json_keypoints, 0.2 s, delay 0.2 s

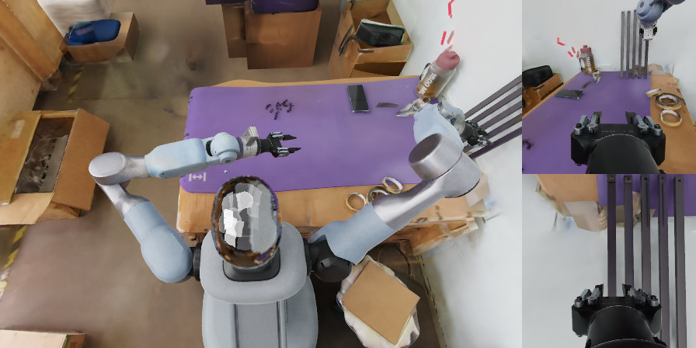R 384 -840 290, 0 -91 -42, 100 0 -1, 37. L 444 -175 224, 29 -88 -39, -96 -27 -10, 46. Camera -147 -27 1111, 46 -1 -89, -4 -100 -1
{"right": {"points": [383.9, -731.2, 339.8, 355.4, -840.3, 289.9, 412.1, -840.2, 289.5]}, "left": {"points": [409.8, -69.7, 270.7, 412.4, -183.8, 220.9, 475.6, -166.1, 227.5]}}

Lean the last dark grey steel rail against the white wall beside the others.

{"right": {"points": [384.1, -696.5, 364.1, 355.7, -805.4, 313.7, 413.0, -805.2, 313.5]}, "left": {"points": [409.8, -69.6, 270.6, 411.8, -183.8, 220.9, 476.0, -165.9, 227.6]}}
